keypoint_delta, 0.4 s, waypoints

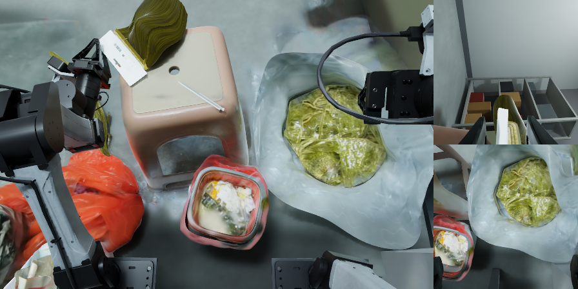R 265 411 214, 1 89 45, 100 -1 0, 98. L -306 644 482, 12 -6 99, -3 -100 -6, 30. Camera 1130, -1 95 33, 100 1 0

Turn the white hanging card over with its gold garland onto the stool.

R500500500 L502501514500502500501493501
